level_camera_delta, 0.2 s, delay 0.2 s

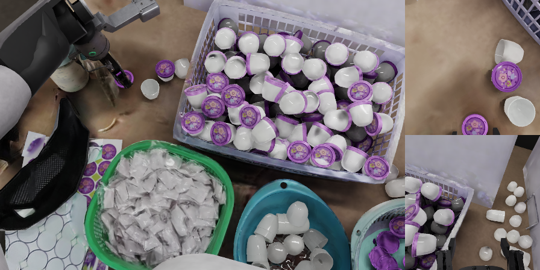R 455 679 265, 0 57 82, 100 -4 3, 70. L -195 862 456, 15 98 10, 56 0 -83, 57. Camera 900, 0 94 33, 100 0 0

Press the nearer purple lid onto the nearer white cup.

L501515500500500500501
